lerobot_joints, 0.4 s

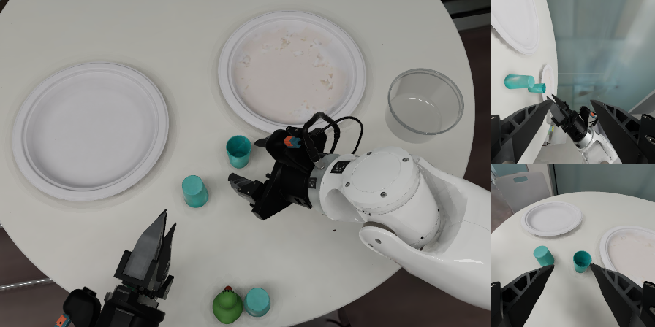R joints -87 -47 59 -121 42 48 -9, 424 -68 89, 61 43 -66, 58 -82 0, 56. L joints 128 -85 -92 -120 -90 37 -11, 343 64 165, 78 -62 0, 1 0 100, 60. Camera 168 20 750, 35 -12 -93, -31 -95 0
{"right_j1.pos": -87.2, "right_j2.pos": -47.5, "right_j3.pos": 59.1, "right_j4.pos": -120.6, "right_j5.pos": 42.2, "right_j6.pos": 47.8, "right_j7.pos": -9.1, "right_grip.pos": 77, "left_j1.pos": 128.4, "left_j2.pos": -84.9, "left_j3.pos": -91.7, "left_j4.pos": -120.1, "left_j5.pos": -89.8, "left_j6.pos": 37.1, "left_j7.pos": -10.7, "left_grip.pos": 84}

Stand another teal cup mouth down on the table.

{"right_j1.pos": -87.1, "right_j2.pos": -46.7, "right_j3.pos": 58.2, "right_j4.pos": -120.1, "right_j5.pos": 46.4, "right_j6.pos": 45.9, "right_j7.pos": -15.5, "right_grip.pos": 77, "left_j1.pos": 128.4, "left_j2.pos": -84.9, "left_j3.pos": -91.7, "left_j4.pos": -120.1, "left_j5.pos": -89.8, "left_j6.pos": 37.1, "left_j7.pos": -10.7, "left_grip.pos": 83}
